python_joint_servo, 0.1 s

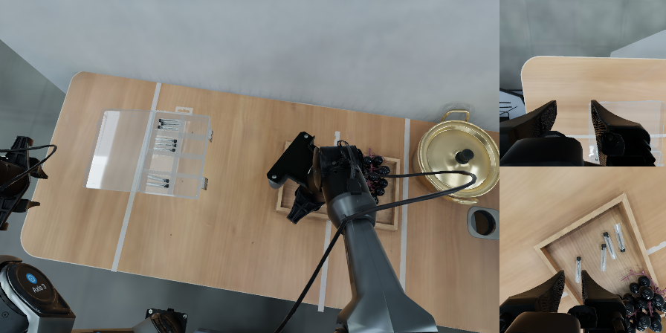R joints 11 103 -66 -1 57 -48, 320 -88 64, 1 1 -100, 87 -49 0, 25. L joints 50 105 -81 1 68 -42, 224 446 106, 3 3 -100, 100 6 3, 49. Camera 165 8 750, 27 5 -96, 18 -98 0
right.servo_j([0.198, 1.800, -1.143, -0.011, 0.991, -0.842])
right.gripper.move(0.025)
left.servo_j([0.868, 1.841, -1.407, 0.011, 1.180, -0.731])
left.gripper.move(0.049)

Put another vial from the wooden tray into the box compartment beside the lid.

right.servo_j([0.178, 1.813, -1.116, -0.023, 0.955, -0.801])
right.gripper.move(0.026)
left.gripper.move(0.050)
